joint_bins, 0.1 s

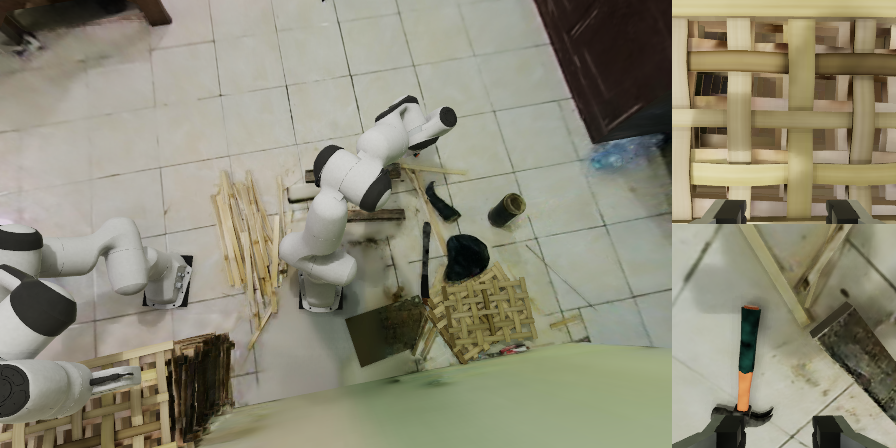R joints -23 22 -16 -114 33 133 113, 504 -650 186, 21 22 -95, -78 63 -3, 34. L joints -70 -33 -40 -82 -36 56 86, -334 116 705, -13 11 -99, -24 96 14, 40. Camera -204 -366 1538, 26 0 -97, 2 -100 0

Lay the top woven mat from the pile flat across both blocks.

126 124 126 124 125 126 121 109 127 128 128 128 128 128 128 138
